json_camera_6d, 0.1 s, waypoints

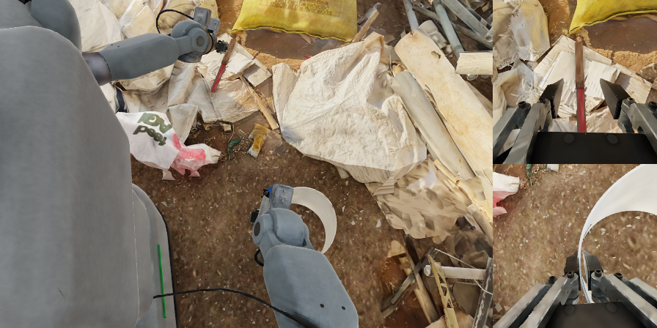R 52 141 944, -4 4 100, 98 22 3, 8. L -94 -407 1200, 20 -25 95, 96 25 -13, 50. Camera 1008, 0 -47 -88
{"right": {"position": [0.052, 0.141, 0.944], "rotation": [0.218, -0.975, 0.049, 0.975, 0.220, 0.027], "gripper": 0.008}, "left": {"position": [-0.094, -0.407, 1.200], "rotation": [0.207, -0.933, -0.293, 0.958, 0.253, -0.131], "gripper": 0.050}}

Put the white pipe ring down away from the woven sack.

{"right": {"position": [0.056, 0.187, 0.915], "rotation": [0.257, -0.966, 0.035, 0.966, 0.257, 0.009], "gripper": 0.000}, "left": {"position": [-0.094, -0.408, 1.200], "rotation": [0.198, -0.937, -0.287, 0.960, 0.245, -0.139], "gripper": 0.051}}
